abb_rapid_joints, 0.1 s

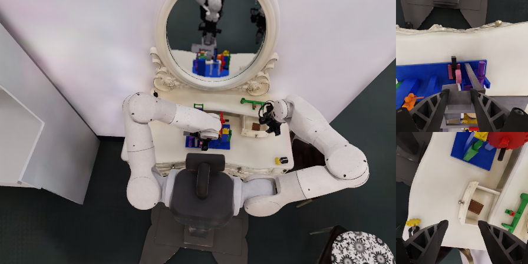R joints 77 -36 -83 -112 34 4 56, 387 -307 232, 19 10 -98, 94 28 21, 46. L joints -37 -80 37 -114 -10 1 -60, 342 10 150, 24 14 -96, 2 99 14, 30. Camera -199 12 1242, 47 2 -88, 6 -100 1
T_ROB_R: MoveAbsJ [77.0,-35.7,-82.9,-111.9,34.0,4.4,56.3], vmax, fine, tool0;
T_ROB_R: g_MoveTo 46.5;
T_ROB_L: MoveAbsJ [-36.7,-80.5,36.7,-114.2,-10.2,1.0,-60.2], vmax, fine, tool0;
T_ROB_L: g_MoveTo 29.9;

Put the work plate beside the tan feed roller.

T_ROB_R: g_MoveTo 46.7;
T_ROB_L: MoveAbsJ [-36.3,-80.2,36.8,-114.2,-9.8,1.1,-59.5], vmax, fine, tool0;
T_ROB_L: g_MoveTo 0.0;
